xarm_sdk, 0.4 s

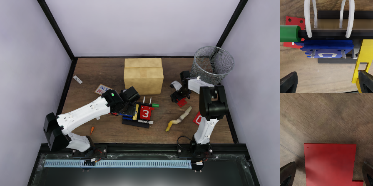R 362 -252 15, 16 12 -98, 59 -81 0, 86. L 197 93 176, 33 -6 -94, -15 -99 0, 76. Camera -172 3 959, 52 1 -86, 0 -100 -1
right.set_servo_cartesian([362.1, -252.4, 14.6, -179.8, -11.6, 35.9])
right.set_gripper_position(787)
left.set_servo_cartesian([197.3, 93.3, 176.1, 179.7, -19.7, -8.8])
left.set_gripper_position(690)

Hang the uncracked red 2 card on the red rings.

right.set_servo_cartesian([363.1, -253.2, 11.4, -179.6, -12.2, 35.3])
right.set_gripper_position(275)
left.set_servo_cartesian([197.5, 93.5, 176.1, 179.8, -19.7, -8.8])
left.set_gripper_position(699)
